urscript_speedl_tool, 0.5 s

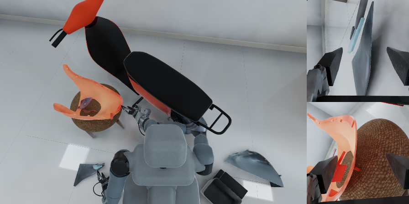R -252 1114 552, -72 25 64, 54 79 30, 70. L -515 1530 94, -54 36 76, 32 92 -20, 62. Camera 1587, -2 88 47, 100 2 0

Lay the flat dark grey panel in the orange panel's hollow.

speedl(in_tool([0.000, 0.000, 0.000, 0.00, 0.00, 0.00]), a=5) # right
rq_move(79) # right
speedl(in_tool([0.007, -0.010, 0.095, 0.00, 0.00, 0.00]), a=5) # left
rq_move(95) # left
